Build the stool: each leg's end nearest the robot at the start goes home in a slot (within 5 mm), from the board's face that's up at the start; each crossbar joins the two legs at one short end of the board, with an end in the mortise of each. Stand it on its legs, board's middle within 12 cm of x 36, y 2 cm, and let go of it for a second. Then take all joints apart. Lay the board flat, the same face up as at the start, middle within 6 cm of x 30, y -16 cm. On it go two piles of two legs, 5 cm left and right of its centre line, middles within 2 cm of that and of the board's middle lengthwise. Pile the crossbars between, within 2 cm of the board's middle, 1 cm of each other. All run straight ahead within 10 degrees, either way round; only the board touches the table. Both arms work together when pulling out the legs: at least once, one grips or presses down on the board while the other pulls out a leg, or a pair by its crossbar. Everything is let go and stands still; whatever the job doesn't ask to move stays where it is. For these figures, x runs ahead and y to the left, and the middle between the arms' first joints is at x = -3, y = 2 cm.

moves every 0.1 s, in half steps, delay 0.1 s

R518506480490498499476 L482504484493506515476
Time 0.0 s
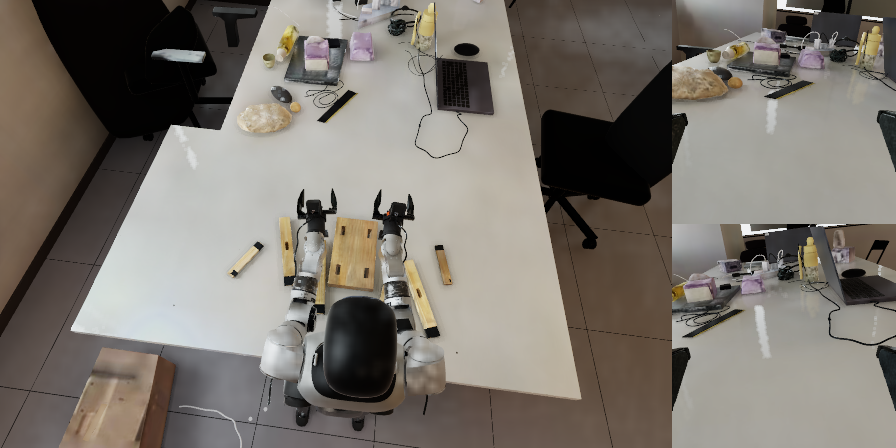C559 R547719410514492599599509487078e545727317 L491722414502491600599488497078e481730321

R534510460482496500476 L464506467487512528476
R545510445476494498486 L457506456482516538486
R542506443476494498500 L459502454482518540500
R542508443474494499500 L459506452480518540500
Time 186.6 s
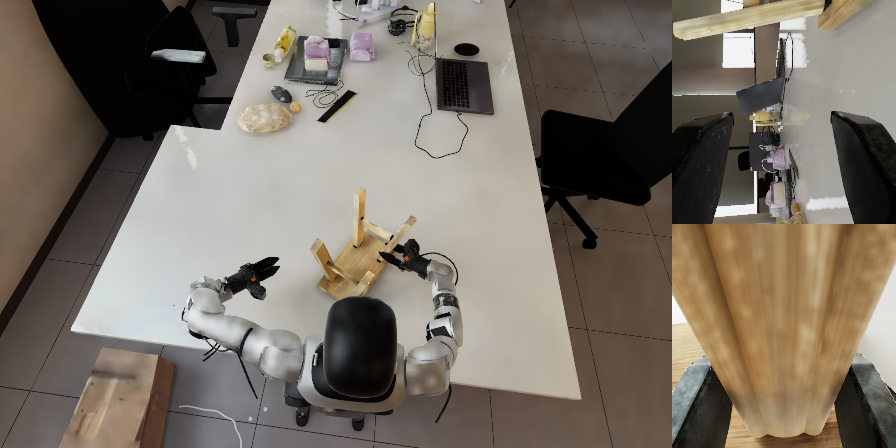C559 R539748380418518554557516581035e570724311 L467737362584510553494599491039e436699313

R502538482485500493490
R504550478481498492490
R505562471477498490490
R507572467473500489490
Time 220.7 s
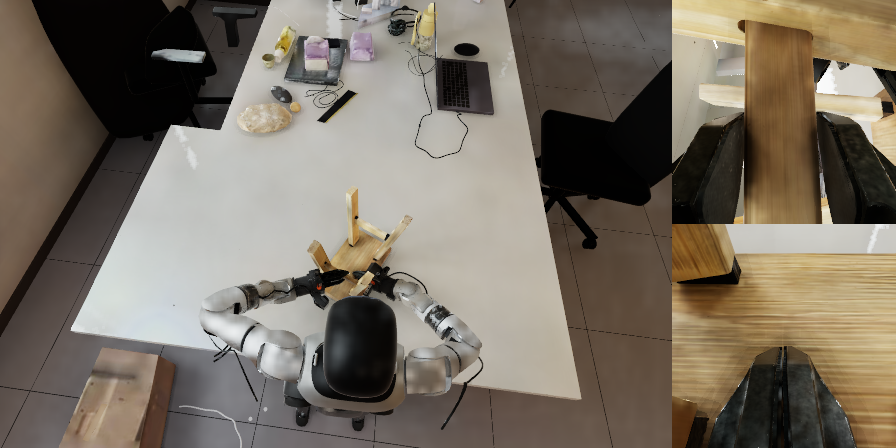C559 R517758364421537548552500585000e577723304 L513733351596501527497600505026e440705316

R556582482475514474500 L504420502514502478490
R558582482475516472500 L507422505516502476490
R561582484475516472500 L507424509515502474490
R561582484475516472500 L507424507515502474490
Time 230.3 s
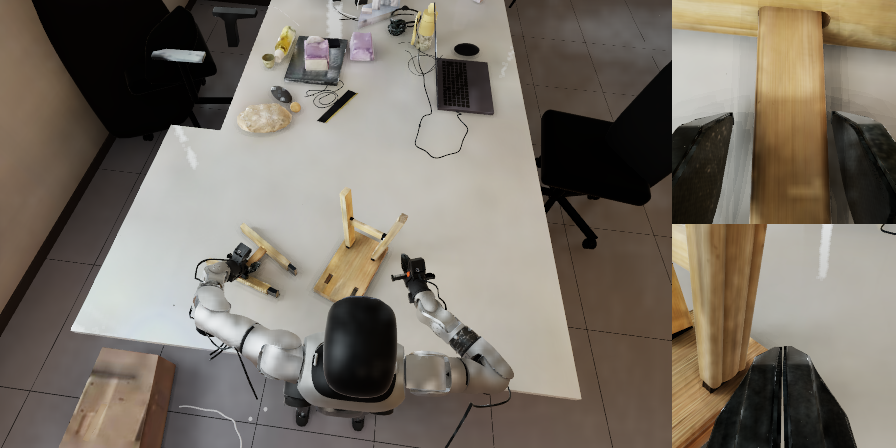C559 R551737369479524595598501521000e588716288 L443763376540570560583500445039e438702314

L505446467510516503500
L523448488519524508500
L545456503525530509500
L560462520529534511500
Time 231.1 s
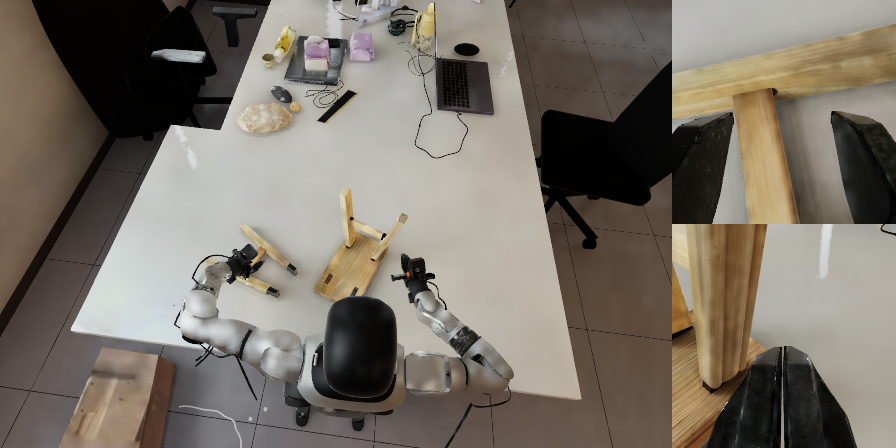C559 R551737369479524595598501521000e588716288 L451751375547561564566524429039e435694310

L567464527537534512500
L567468527537534512500
L565466527538532514500
L563468528540530514500
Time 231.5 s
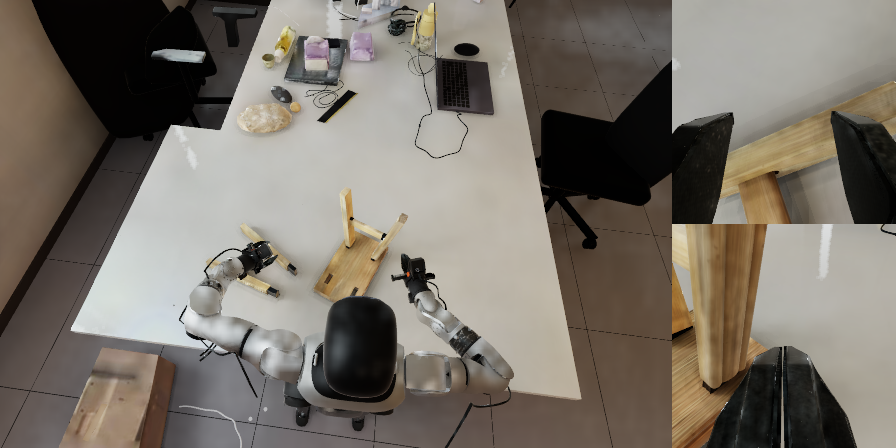C559 R551737369479524595598501521000e588716288 L461747379555553565549543424039e436696312

L561470526540530514500
L563472526540528514500
L565474527542528514500
L565476527542528514500
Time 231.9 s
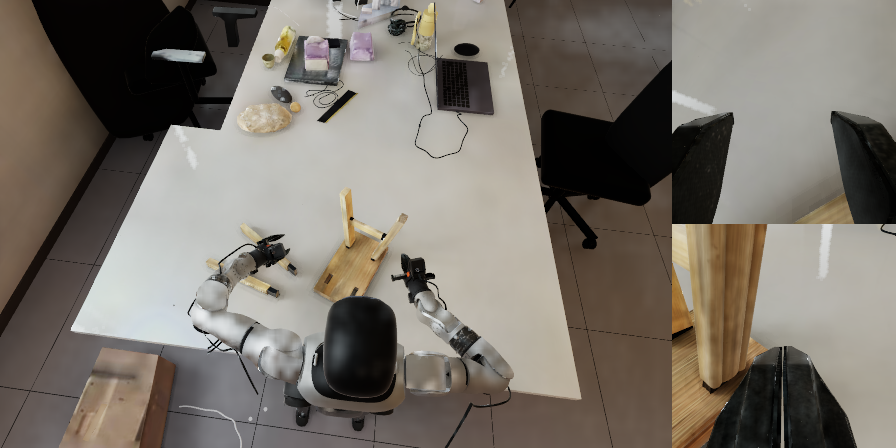C559 R551737369479524595598501521000e588716288 L473745384561543566530565430039e439699317

L561478528542526514500
L563478526544526514500
L559480526544524514500
L563482526544524514500
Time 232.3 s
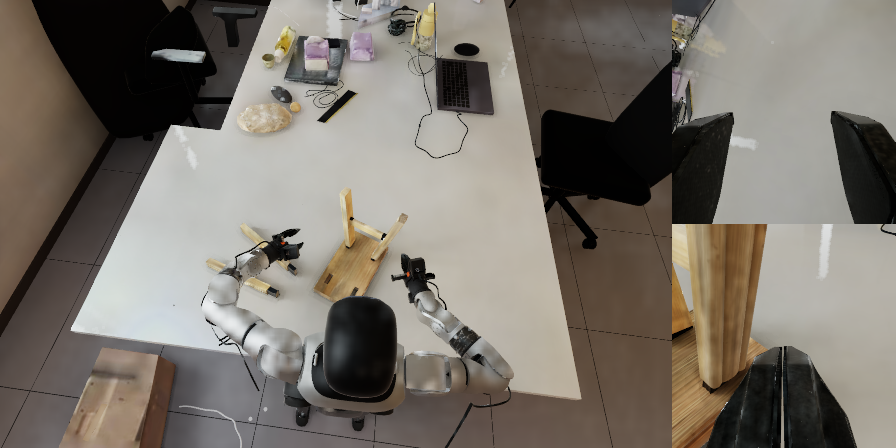C559 R551737369479524595598501521000e588716288 L482744387567534566516580442039e443703321

L557484528544520514500
L559486524541520512500
L550486521535516510500
L540486518529514509500
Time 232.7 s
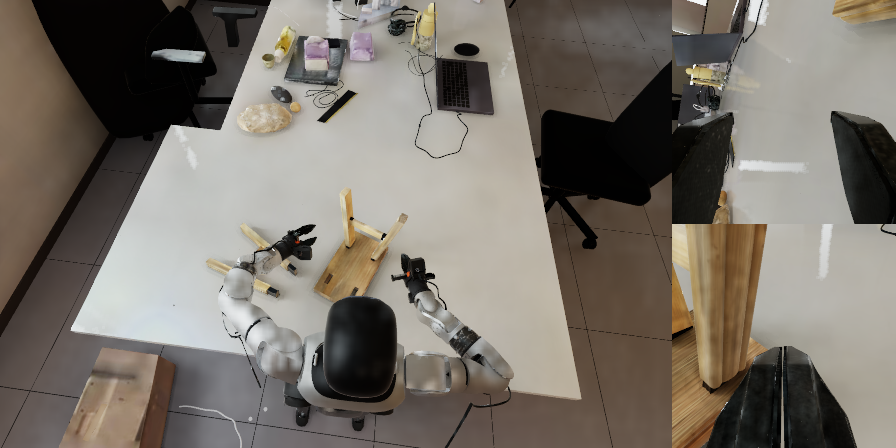C559 R551737369479524595598501521000e588716288 L492744391573524564504592461039e449707326

L524486514521508504500
L523490510516508502500
L521488510514506503500
L527490507514508503500
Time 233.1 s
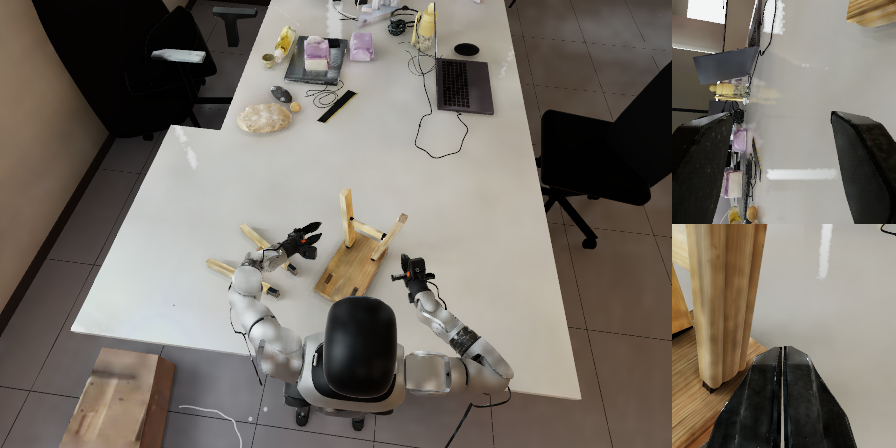C559 R551737369479524595598501521000e588716288 L496744393575518564499596473039e455710329

L523490508515508505500
L523492508513508505500
L523490508512508503500
L519490508512506503500
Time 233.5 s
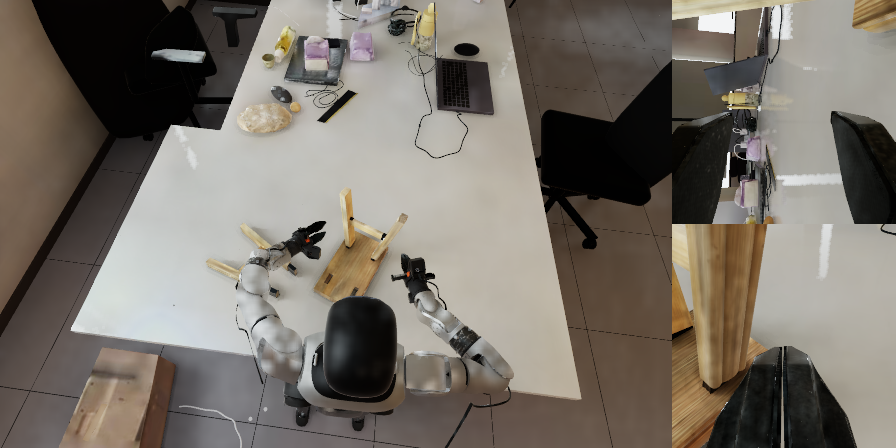C559 R551737369479524595598501521000e588716288 L499744395576516563497598479039e458711330

L517490504508506501500
L508490503
L508490501
L510490501
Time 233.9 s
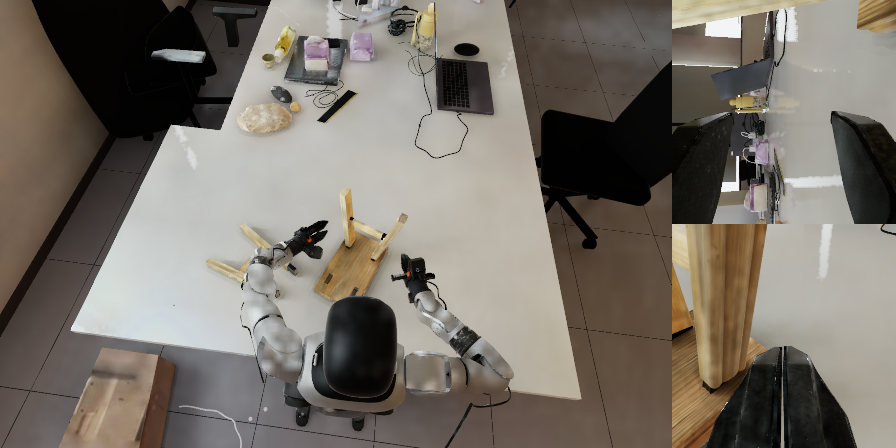C559 R551737369479524595598501521000e588716288 L500744395577514563496598483039e461712331

L510488501
L510490501
L508492499
L502498500e494498499
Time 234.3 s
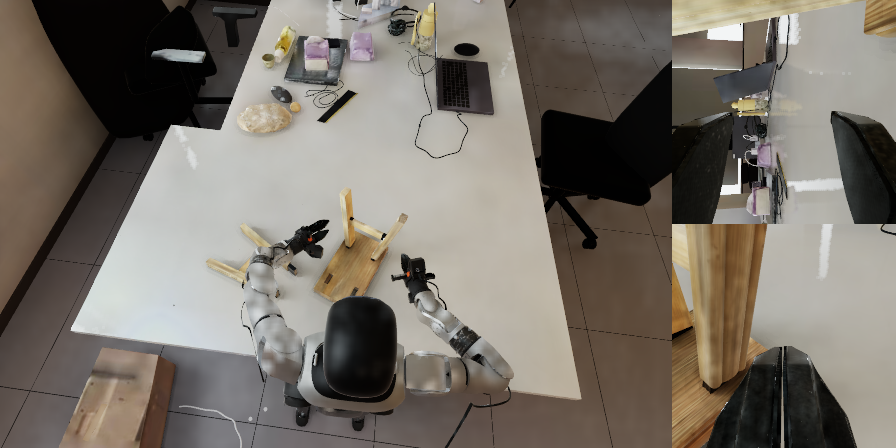C559 R551737369479524595598501521000e588716288 L501743395577513562496599484039e462712332

L504498500
L500496502
hold
hold
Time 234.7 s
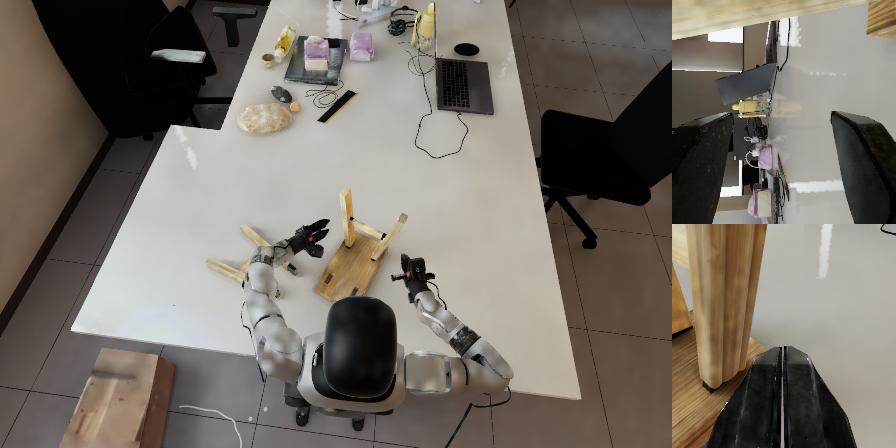C559 R551737369479524595598501521000e588716288 L501742395578514561495599484039e462712332

hold
hold
hold
hold
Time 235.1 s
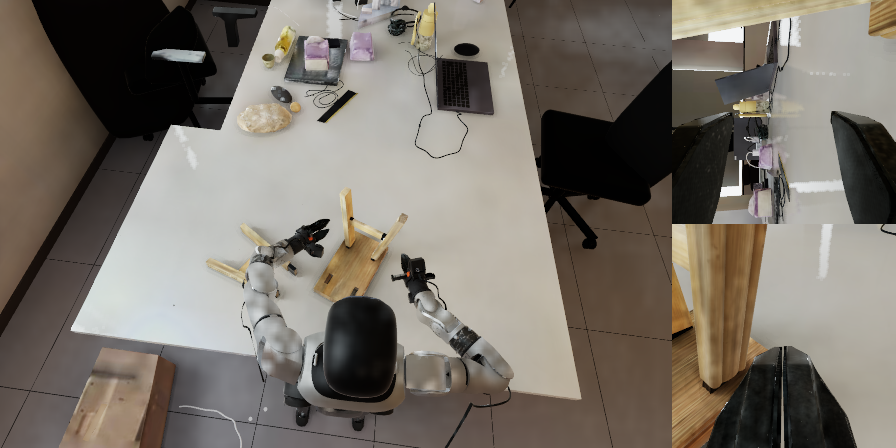C559 R551737369479524595598501521000e588716288 L501742396578513561496599484039e461712332

R493502515500512500500 L513502505500488500500
R487504528498526500500 L527502511500474500500
R476508537496526498500 L543494512500472498500
R478516538495522494500 L561490510500476496500
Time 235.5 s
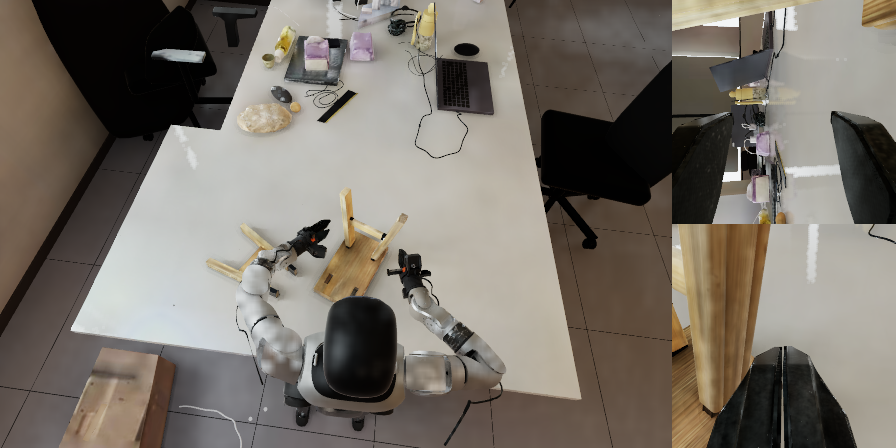C559 R549735373487523596599502513000e585719292 L503744396572515567495598483039e458711330

R476514537497514494500 L551492505502484498500
R469512533498508496500 L548494497502490498500
R464506520498496498500 L556494478500508496500
R456500506498488504500 L565492463497518492500
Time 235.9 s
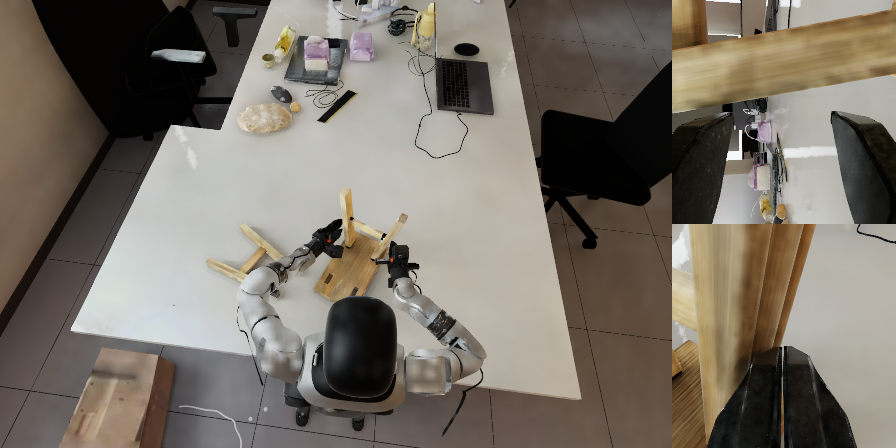C559 R544737380496525597600501504000e579724300 L512743397566514574497599484039e458712330

R448494499501480508500 L579492448495530490500
R441490496503476512500 L590490436495534488500
R435486495503472514500 L603490425495540486500
R445486496503470512500 L601490429495538488500
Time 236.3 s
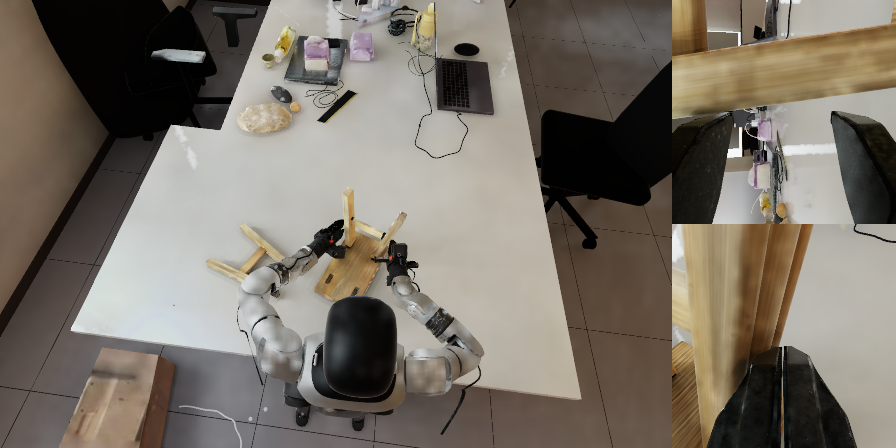C559 R545737381496525597600500504000e578724301 L512743396565514574497599484039e458712330

R453486497503470512500 L600488433495534488500
R466486498503470512500 L602488435495532488500
R472486499503470514500 L602486439497528488500
R482488502503468512500 L605486441497526488500
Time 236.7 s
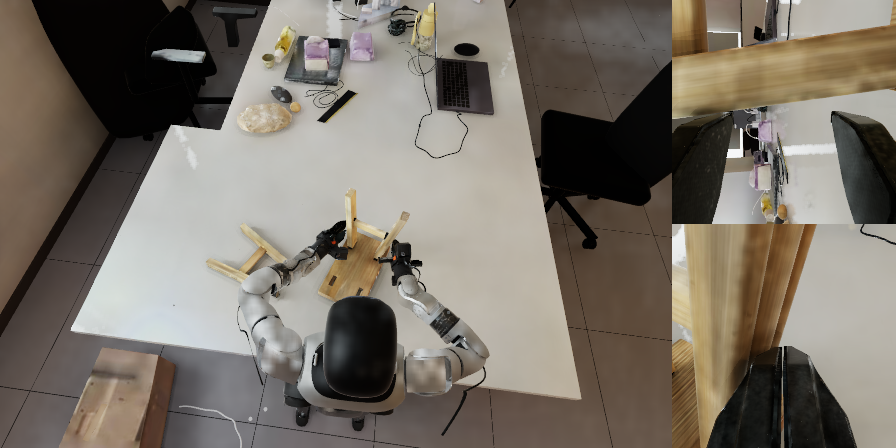C559 R547737381491525596600499509000e581722300 L514743395565514574496599484039e459712330

R486486503505468512500 L603484443497522488500
R492486503505468512500 L603484443497520488500
R494486503505466512500 L601482445497518488500
R496486504505466512500 L603482443497518488500
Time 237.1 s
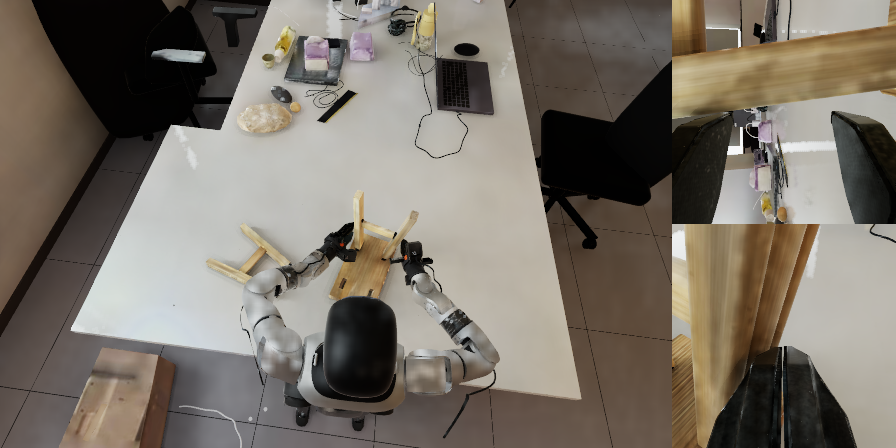C559 R553738382483526595598498518000e584719298 L520743394564515576496599484039e461713331

R499484506505464512500 L599480446499518488500
R498484504505464512500 L599478444499518486500
R496484502505462512500 L603478441499518486500
R494482503505464512500 L606476439499520486500
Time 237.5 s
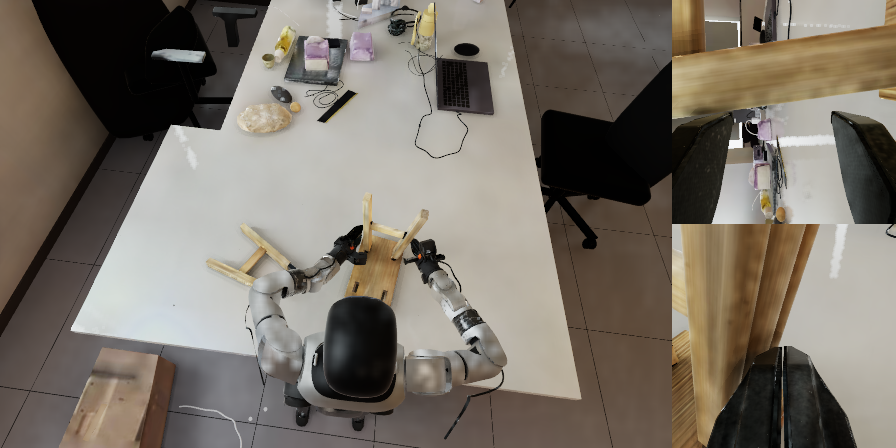C559 R560739383471526592595499530000e587715296 L526743391561515578497599484039e465715331

R492482503505462512500 L606474437499520486500
R486482501507462511500 L606472435499522486500
R480482502507462511500 L604470435501522486500
R476482500507464509500 L606470433501526486500
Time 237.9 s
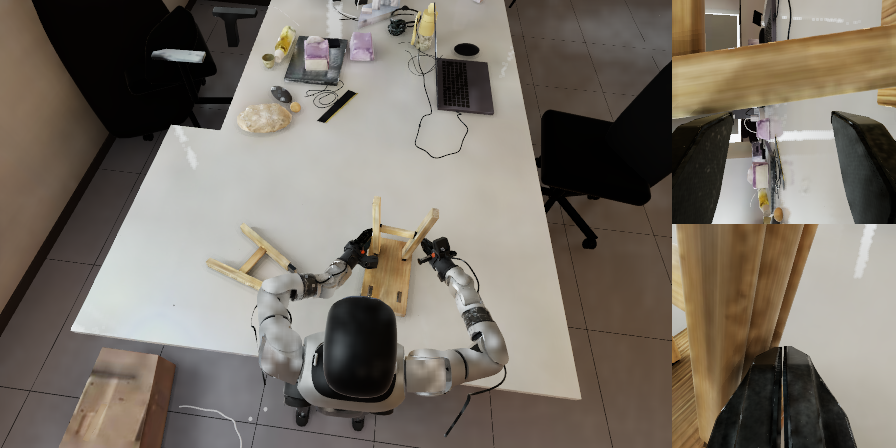C559 R567739384460527588591501541000e587714298 L533743389558515580498599483039e470717331

R470480499507464509500 L604468433501526486500
R462482498507464511500 L598466436503528486500
R455482497509466511500 L598466434502528484500e534512495
R451480497509468509500 L592466438502530484500e527510493
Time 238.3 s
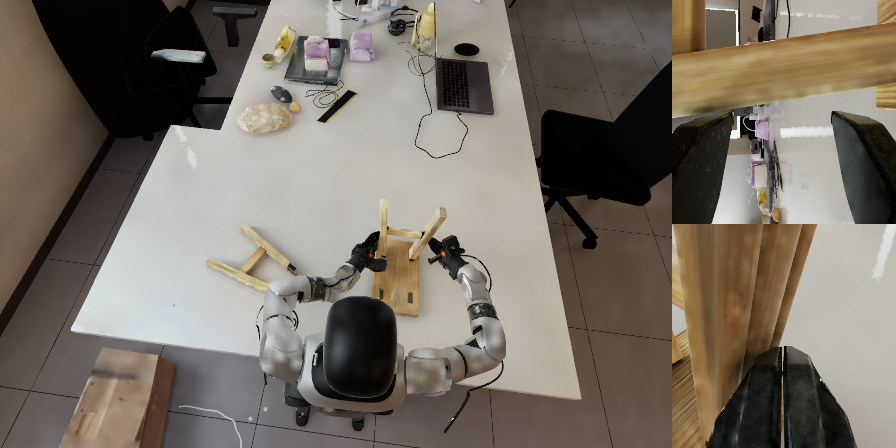C559 R571739384453527584588502548000e586713301 L538744387557515581498599483039e474719331

R447482497509472509500 L590464436500532484500
R464484502507482505500 L564472457501522488500
R480486504506492503500 L542478474501514492500
R478486504504492504500 L542478474503514490500
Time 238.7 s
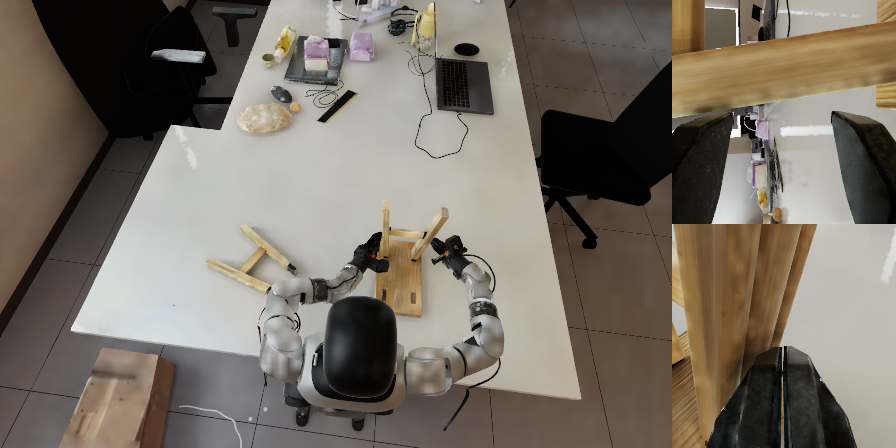C559 R573739384451527583586502551000e586713302 L539744386556515581498598483039e475720330

R490486505504496504500 L528482481503510494500
R503488508504500502500 L513486489504506496500
R513488509504504500500 L503488494504502496500
R519488508504506500500 L498490498504500498500
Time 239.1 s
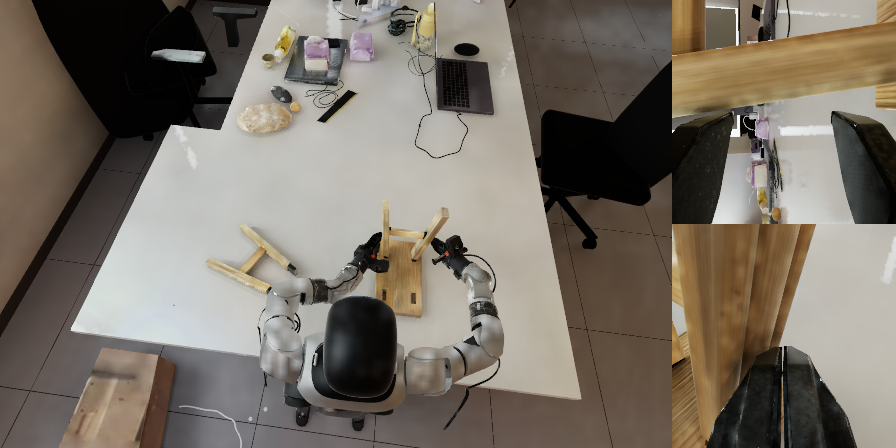C559 R573739384450526583586502551000e586713302 L539744386556515581499598483039e475720330

R517492506504506500500 L496490502
R520496500 L492488499
R520494498 L487488495
R519496494 L489488491
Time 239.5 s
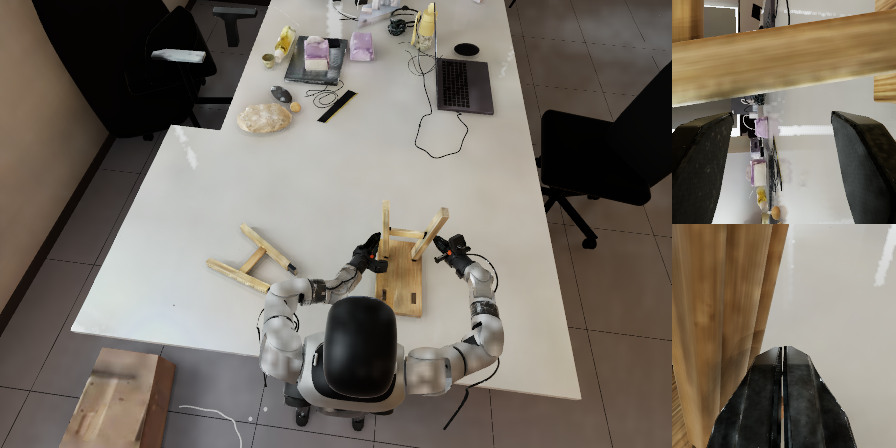C559 R575738385452525584587501549000e586713302 L537744386556515582499598483039e474720330

R521498494 L491488491
R521498494 L493488489
R521498492 L493488489
R519498494 L493488491
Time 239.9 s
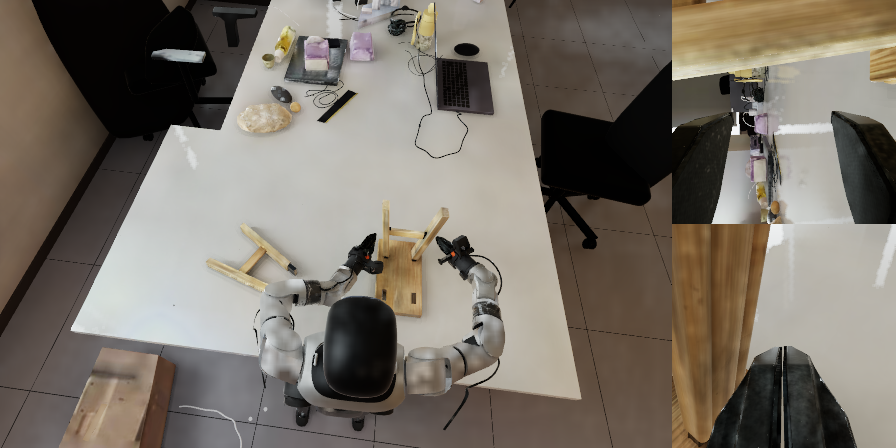C559 R578738383452525584587501549000e586713302 L534744385556515582499598482039e471720330

R514498497 L501488492
R508498499 L504490496
R504496502 L506492495
R504496502 L506490495
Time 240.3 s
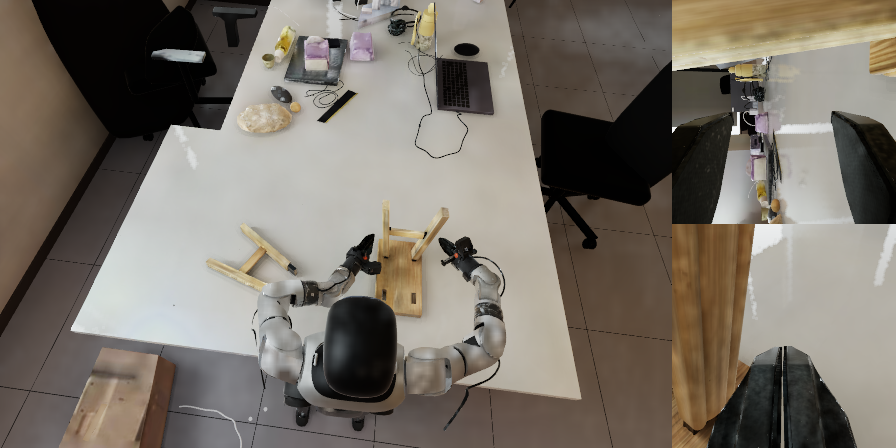C559 R579738383452525584587501549000e586713302 L533743385556515582499598483039e469720329

R504498500 L506492495
R504496500 L506492495
R502496502 L504492498
L504494498
L502496500
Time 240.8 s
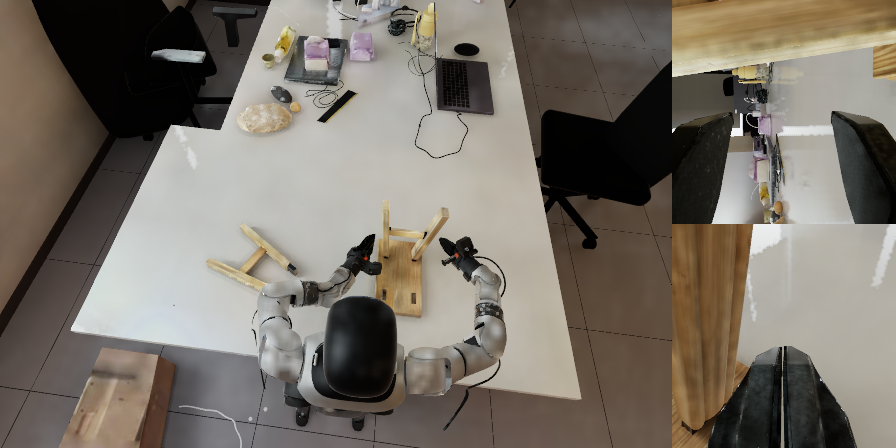C559 R580738383453525584587500549000e586713302 L534743384557514581500599484039e469720329

hold
hold
R491514473498498500500 L503498486500502500516
R487526447 L505498469500504500516
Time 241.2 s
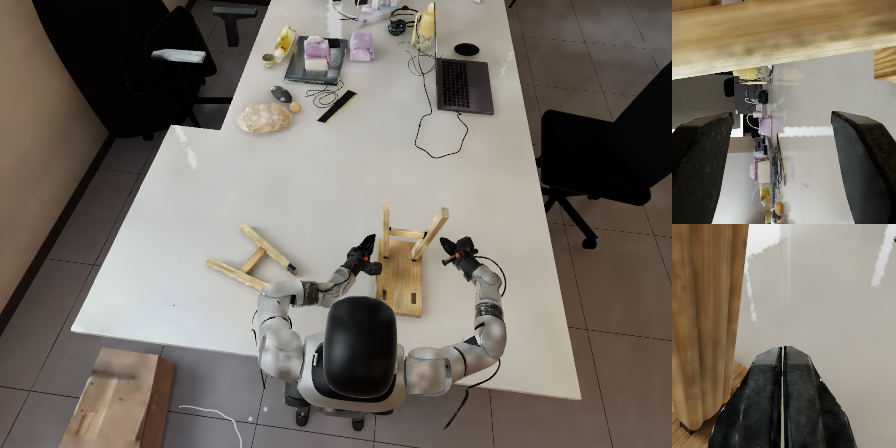C559 R580738382453525584587501549000e586713301 L534742384557513581500599484042e469720329

R484526439 L506500461500506500509
R471518449500498498500 L512500465498508500500
R461522450497498494500 L521496470500510500500
R459524452495496494500 L524494475500510502500
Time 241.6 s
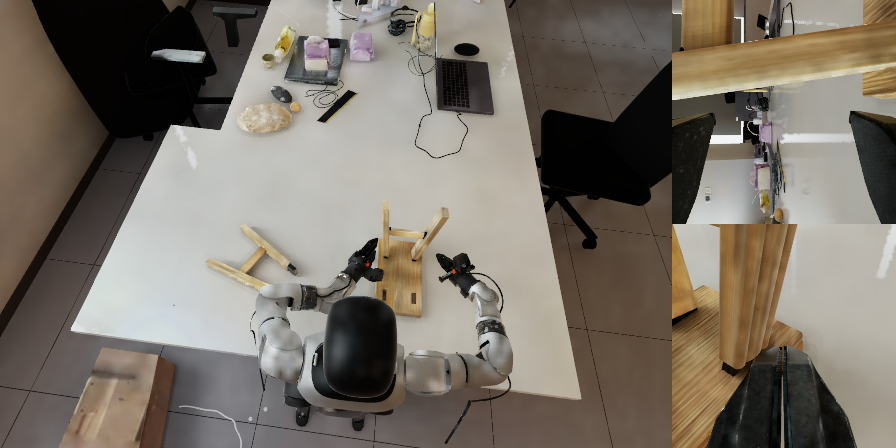C559 R577745372452528583587502549000e589714292 L536742378560513579500599484054e468720329

R450530463493496493500 L530488481500512502500
R443538470489496491500 L541480484500516502500
R449536475489496491500 L537484486498514502500
R451540497489496493500 L540482494498512502500
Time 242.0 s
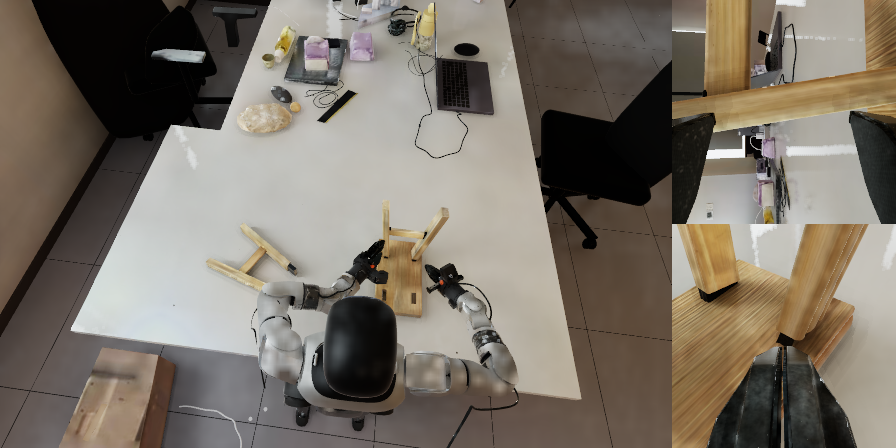C559 R568749366452532581586502550000e589714287 L540739376565513575498599485054e470719330

R452542519491496493500 L546478499498512500500
R457548529491498495500 L549476509498512500500
R474552523491500493500 L542480518498508500500
R494554503489500493500 L538488522
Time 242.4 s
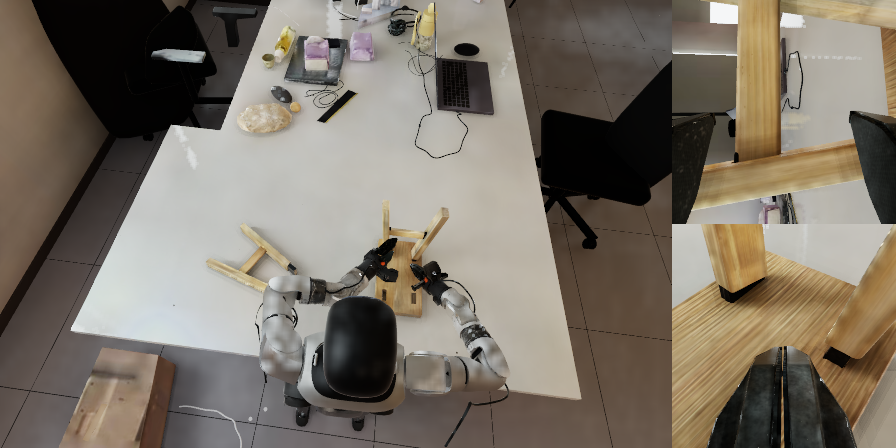C559 R559754370451535580585502552000e587717290 L548735376570513570497599485054e474717332

R503554488487500491500 L534494523
R509552475483500492500 L527500529
R507554469481500492500 L525502530
R508564463477500490500 L521504532
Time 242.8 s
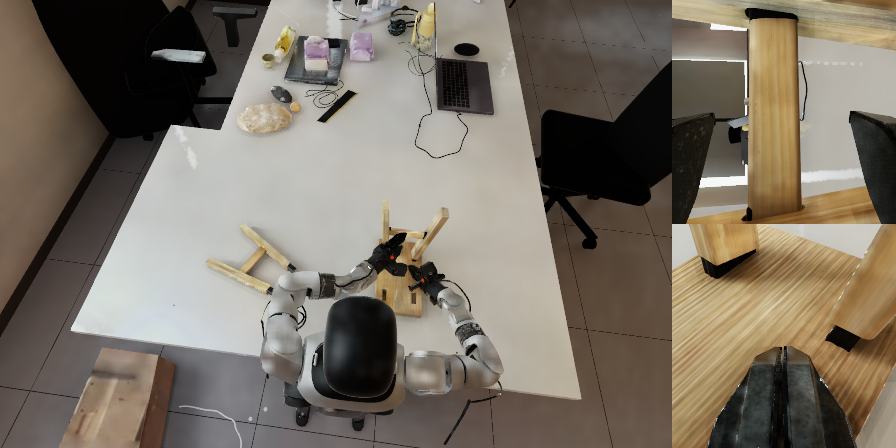C559 R560759370452538579586501551000e585719292 L554734379571513569496599485054e480715333

R510570459473500491500 L519504526
R509572455471500491500 L513504525
R510572457471500491500 L510500515
R509576453471500491500 L509498511
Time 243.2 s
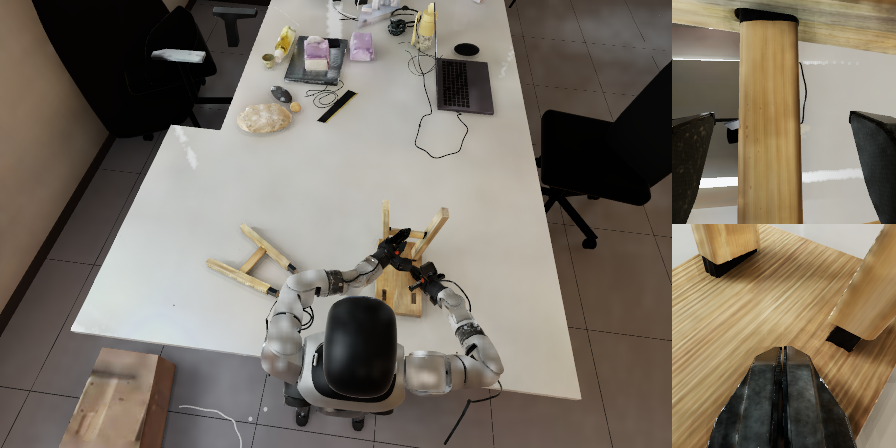C559 R560759370452539579586501552000e585719292 L558735383571514569496599485054e485715333

R511580451469502489500 L509498509
R511584449467502489500 L509500511
R511586447465502490500 L511498511
R512590444465502490500 L509498513
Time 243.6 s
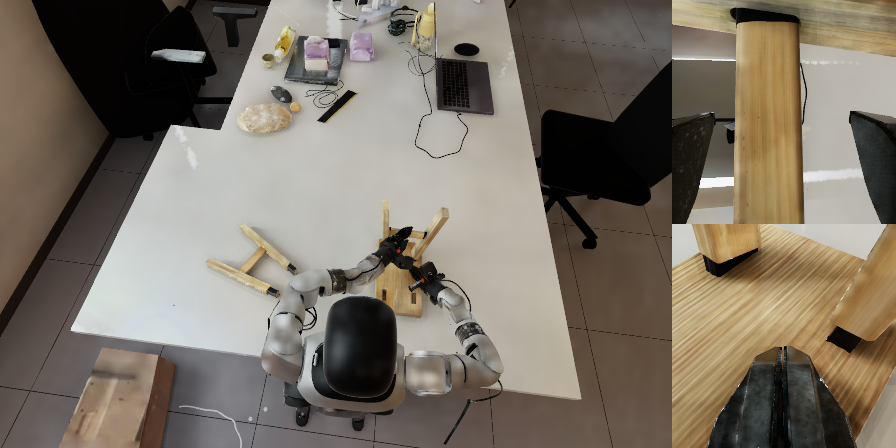C559 R560759370452539579585500552000e585719292 L559735384571514569496599485054e487714333

R512594440463502490500 L509498511
R514594442463502490500 L505498510
R512592442463502490500 L503498506
R512592442463504490500
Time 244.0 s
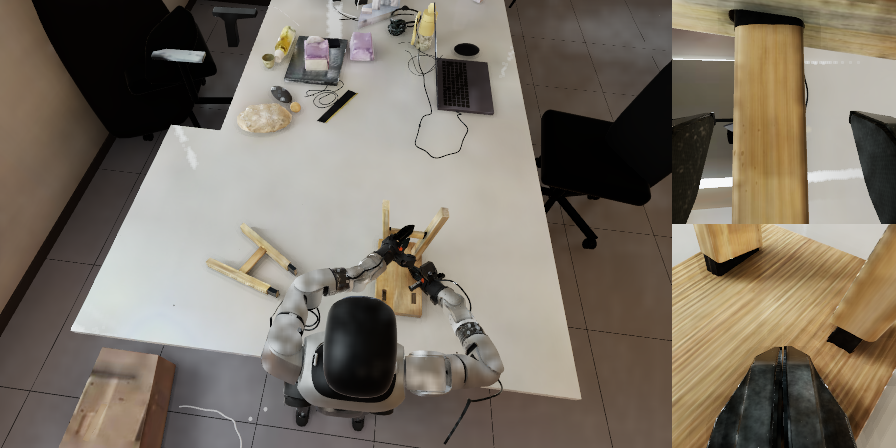C559 R559759370451539578585500553000e585719292 L560735386571513569496599485054e489714332

R514592442463504490500
R512592442463504490500
R512592442463504490500
R512592442463504490500
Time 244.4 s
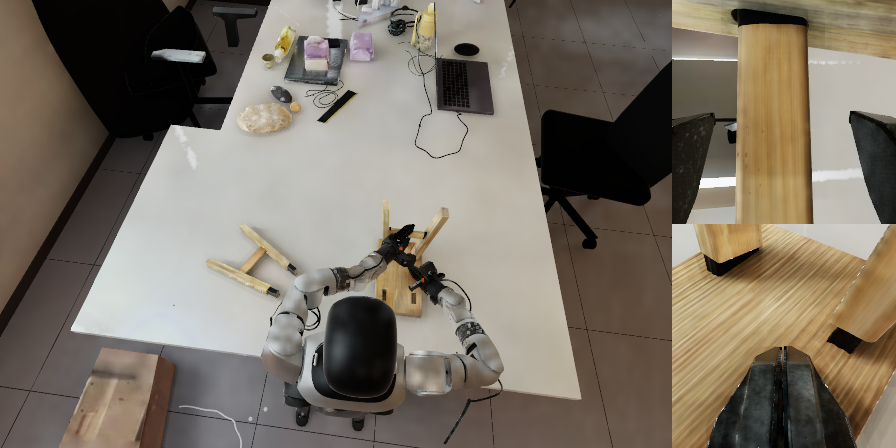C559 R559759370451539578585500553000e585719293 L560734386571513569496599485054e489714332

R512592442463504490500
R512592442463504490500 L500500500500502500460
R514592442463504490500 L500500500500502500460
R512592442463504490500 L500500498500502500460
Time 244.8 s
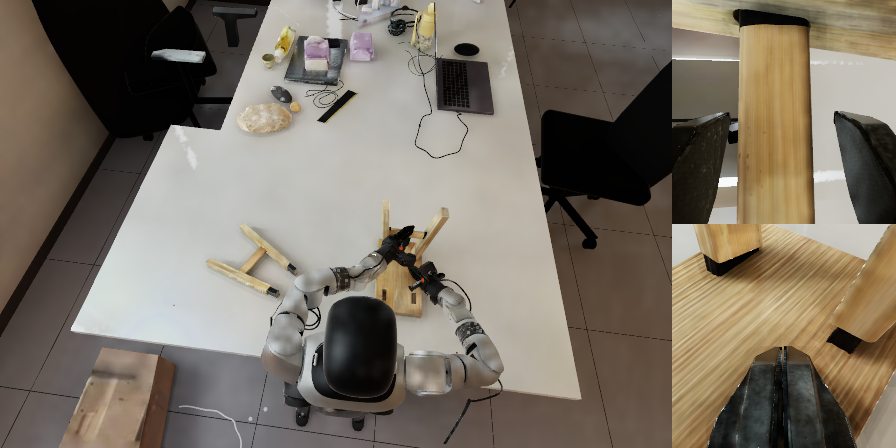C559 R559759370451539578585500553000e585719293 L561734386571512569497599485025e489714332

R512592442463504490500 L498504500498500502475
R514592442463504490500 L498504500498500502475
R512592442463504490500 L498504500498500502475
R512592440463504490500
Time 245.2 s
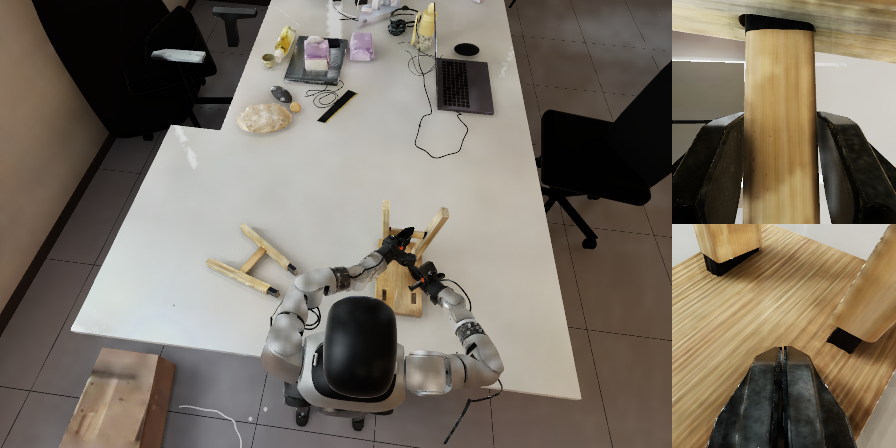C559 R559759370451539578585500553000e585719293 L561734386571513569497599485025e489713333

R512592440463504490500
R512592442463504490500 L500500502
R512592442463502490500 L500496502
R512592440463502490500 L500490504
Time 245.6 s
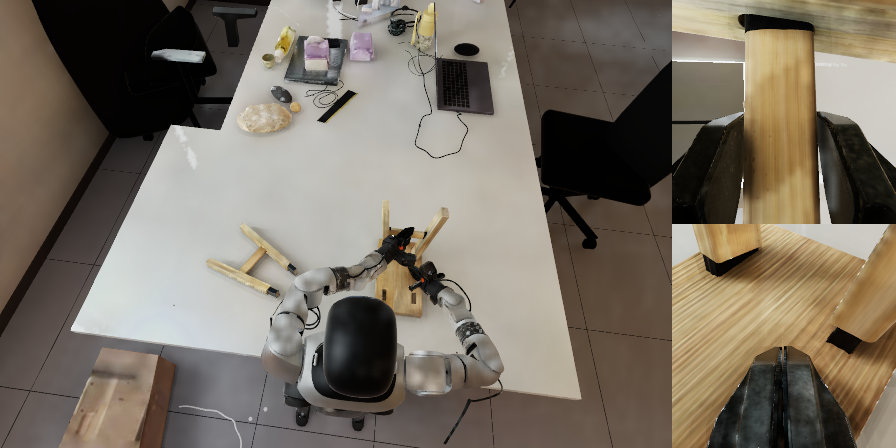C559 R559759370452539578585500553000e585719293 L561734386571513569496599485025e489713333

R514592440463502490500 L502484504
R512592442465504490500 L504476504
R512592442465504490500 L504470504
R514592442463504490500 L504464504
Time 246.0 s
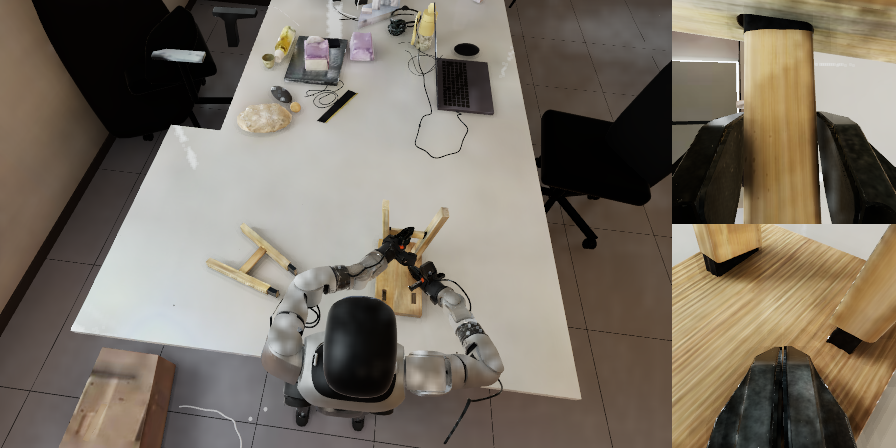C559 R559759370452539578585500553000e585719293 L561734386571517568494598482025e489712333

R512592440463504490500 L506456503506500495490
R514592440463504490500 L507446505507500493490
R514592442463504490500 L509438507509500493490
R516592442463504490500 L511430511511500491490
